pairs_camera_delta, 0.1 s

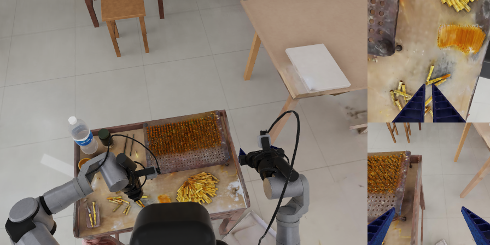R 277 99 1144, -15 -40 91, 98 -17 8, 103. L -175 277 1182, 25 42 87, 35 80 -49, 12. Camera 1248, -2 -48 -88

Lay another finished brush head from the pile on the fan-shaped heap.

R: rotation rx=+0.0 ry=+0.0 rz=-0.1 | L: position x=-34 y=+3 z=+0 rotation rx=+0.4 ry=+0.9 rz=+2.8 grip=-1
